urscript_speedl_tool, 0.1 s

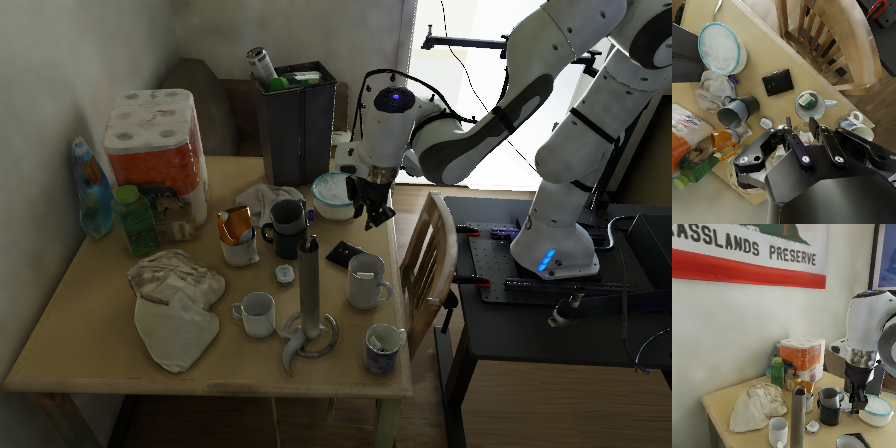R 81 747 863, -9 98 20, 62 21 -76, 37. Camera 1000, 2 66 75, 100 -2 0

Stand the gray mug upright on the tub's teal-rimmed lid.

speedl(in_tool([-0.086, -0.186, -0.017, -0.09, -0.10, -0.34]), a=5)
rq_move(150)
